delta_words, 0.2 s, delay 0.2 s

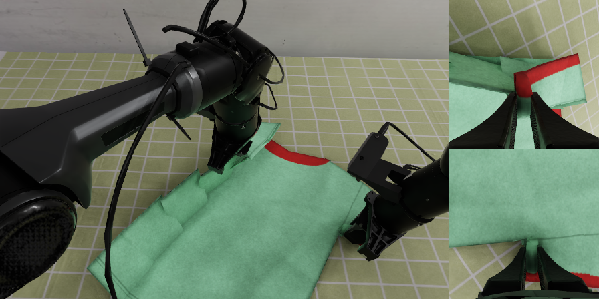R 202 497 304, -31 93 21, 59 2 81, 11. L 22 416 410, 7 93 36, 42 -35 84, 11. Camera 514, 0 72 69, 100 -1 0

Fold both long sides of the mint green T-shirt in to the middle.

R close 11 L right 20 down 55 near 11 tipnear 4 tipleft 2 close 11
